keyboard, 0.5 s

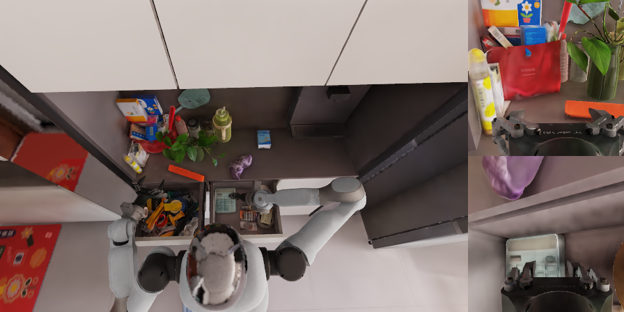R -4 1212 393, -48 82 32, 87 50 3, 50. L -405 1025 431, 20 27 94, 98 -2 -20, 102. Camera 1327, 0 88 48, 100 0 0

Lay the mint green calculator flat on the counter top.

R> a21 r8 s5 x1
